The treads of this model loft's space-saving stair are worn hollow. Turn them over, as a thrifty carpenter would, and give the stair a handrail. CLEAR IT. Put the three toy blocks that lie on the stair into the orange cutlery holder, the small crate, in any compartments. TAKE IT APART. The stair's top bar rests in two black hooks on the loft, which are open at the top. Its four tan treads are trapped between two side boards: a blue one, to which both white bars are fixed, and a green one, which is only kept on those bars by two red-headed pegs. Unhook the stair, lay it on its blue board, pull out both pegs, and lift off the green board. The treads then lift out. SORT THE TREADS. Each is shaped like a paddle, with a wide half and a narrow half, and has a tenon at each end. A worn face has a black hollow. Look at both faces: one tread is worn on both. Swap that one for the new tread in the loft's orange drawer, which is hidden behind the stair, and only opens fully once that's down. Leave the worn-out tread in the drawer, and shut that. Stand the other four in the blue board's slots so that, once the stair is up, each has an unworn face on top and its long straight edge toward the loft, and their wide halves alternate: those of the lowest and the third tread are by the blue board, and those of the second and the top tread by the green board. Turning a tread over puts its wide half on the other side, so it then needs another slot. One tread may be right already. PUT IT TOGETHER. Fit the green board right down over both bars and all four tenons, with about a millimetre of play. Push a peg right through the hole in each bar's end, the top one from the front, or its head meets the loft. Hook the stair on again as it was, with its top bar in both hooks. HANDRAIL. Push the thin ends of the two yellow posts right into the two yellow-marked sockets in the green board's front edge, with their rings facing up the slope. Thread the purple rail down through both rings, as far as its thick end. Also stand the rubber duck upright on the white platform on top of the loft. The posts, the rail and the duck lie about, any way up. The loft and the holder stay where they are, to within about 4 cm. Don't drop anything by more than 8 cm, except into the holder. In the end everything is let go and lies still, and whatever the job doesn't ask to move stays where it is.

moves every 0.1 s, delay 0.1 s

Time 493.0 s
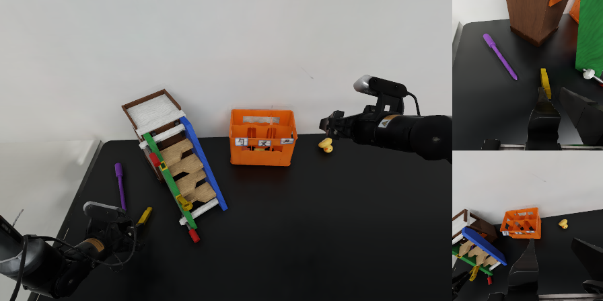C549 R557596350475562575594535503066 L434649316520570568596499472031

R512541501478515514500 L504492504505500498500
R511540500478515515500 L503492505505500498500
R511540499478515515500 L503492505505500498500
R510540498479515515500 L504492505505500498500
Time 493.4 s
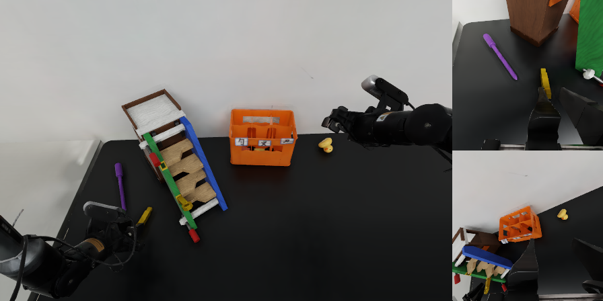C549 R561602354476567570585549481066 L434649316520570568596499472031

R509539498479515516500 L504492505505500498500
R509539497479515516500 L503492505505500498500
R509539497479514516500 L503492505505500498500
R508538496479514517500 L503492504505500498500
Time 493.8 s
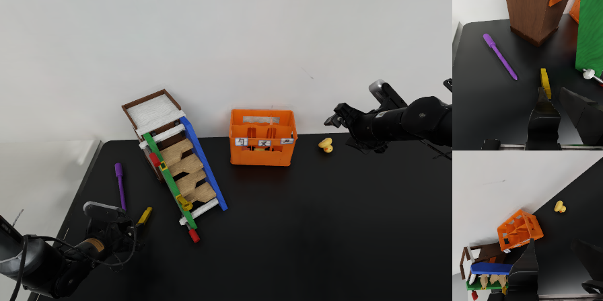C549 R564608358476572565570560460066 L434649316520570568596499472031

R507538496479514517500 L504492504505500498500
R506537496480514517500 L504492504505500498500
R506537495480514518500 L503492505505500498500
R506536495480514518500 L503492505505500498500
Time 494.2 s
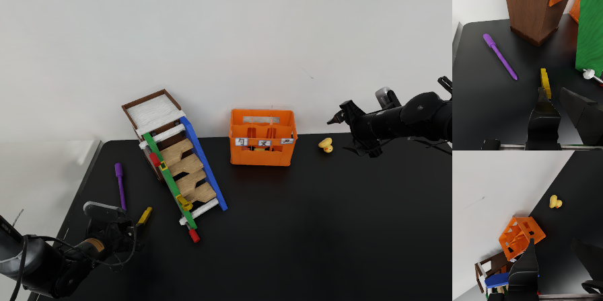C549 R567614362474575561550564442066 L434649316520570568596499472031

R505536495480514518500 L504492505505500498500
R504535494481514518500 L503492505505500498500
R504534494481513519500 L503492505505500498500
R504533494481513520500 L503492505505500498500
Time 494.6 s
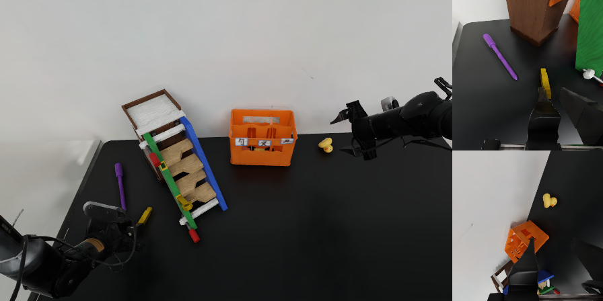C549 R570619365471577557526564428066 L434649316520570568596499472031

R504533494481513520500 L504492504505500498500
R503532494482513520500 L504492504505500498500
R502531494482513520500 L503493504505500499500
R502531494482513521500 L503494504504500499500
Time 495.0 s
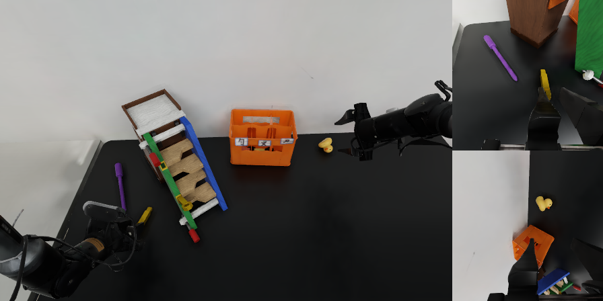C549 R574625369466577555500558419066 L435648317521569569596499472031

R502530494482513521500 L503494503504500499500
R502529494483513522500 L502495503504500499500
R501529494483512522500 L502495503504500499500
R502527494483512523500 L502495503504500499500
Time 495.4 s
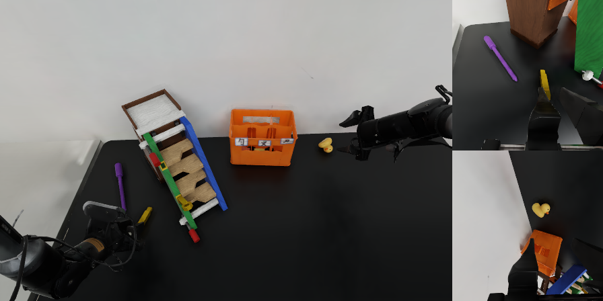C549 R577630373462575554474548416066 L435648317521569569596499472031

R502527495484512523500 L502495503503500499500
R502526494484512523500 L501495503503500499500
R502525495485512523500 L501495503503499499500
R502524495485511524500 L502495503503500499500
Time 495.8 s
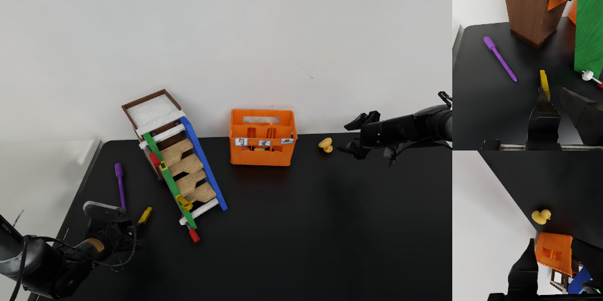C549 R581634376458572555451533419066 L435648317521569569596499472031

R502523495485511524500 L502495503503500499500
R502523495486511525500 L501495503503499499500
R501522495487510524500 L501495503503500499500
R497519492489505519500 L501495503503500499500
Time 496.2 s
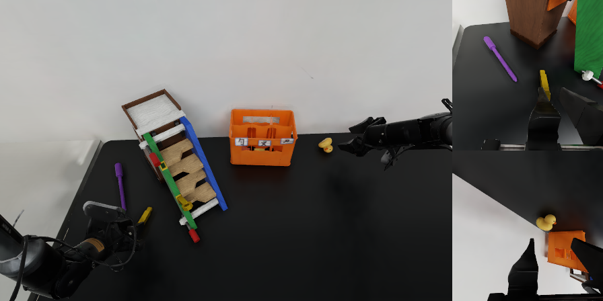C549 R586638380453568557432514428066 L435648317521569569596499472031

R492518492491502515500 L501495503503500499500
R488517491492500512500 L502495503503500499500
R486517492492499511500 L502495503503500499500
R486517491492499511500 L502495502503500499500
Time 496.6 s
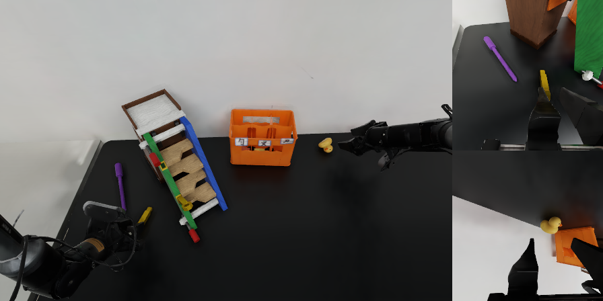C549 R588641382452565559426505433066 L435648317521569569596499472031

R485515489493497510500 L502495502503500499500
R483515489494496508500 L502495503503500499500
R482515489494495507500 L502495503503500499500
R481516490494495507500 L502495503503500499500
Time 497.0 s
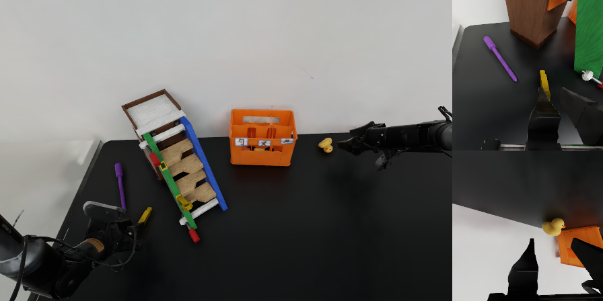C549 R588643384451564559424502435066 L435648317521569569596499472031

R482514489494495507500 L502495503503500499500
R483513487494495507500 L502495503503500499500
R484512486494495506500 L502495503503500499500
R484511486494495506500 L501496502
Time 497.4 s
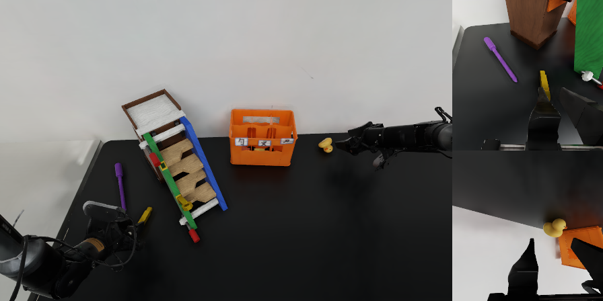C549 R587644384451564559424501435066 L435648317521568570596499472031

R484511486494495506500 L500498501
R485511486494495506500
R485512485494495506500
R485512485494495506500
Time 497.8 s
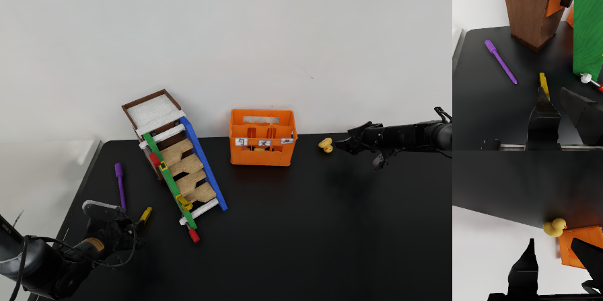C549 R587644385451564559424501435066 L435647318521567571596499472031

R485512485494495506500
R485512485494495506500
R485512485494495506500
R486510486495495505500
R489508489496496504500
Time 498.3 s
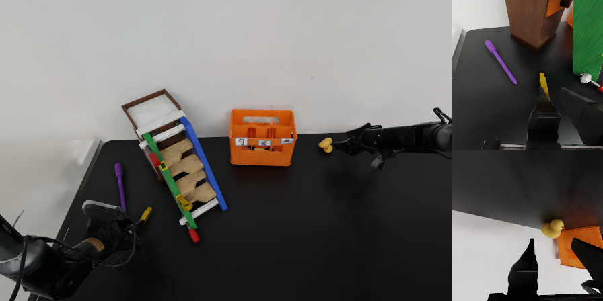C549 R585645384448564557425498434066 L435647318521567571596499472031

R493506492497497502500
R495504494498498501500
R496504494
R497504494
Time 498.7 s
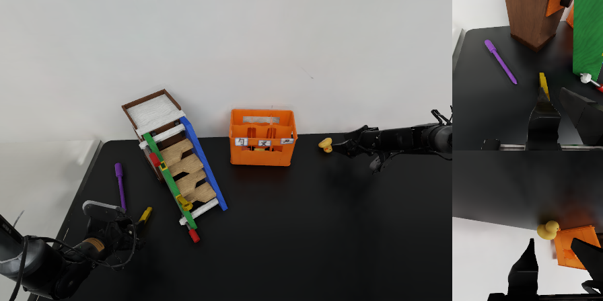C549 R584646382446563556426495433066 L435647318522567571596499472031

R497503494
R497503495
R497503495
R497503495
R497503495
R497503495
R497503495
R498502496
R499501497
hold
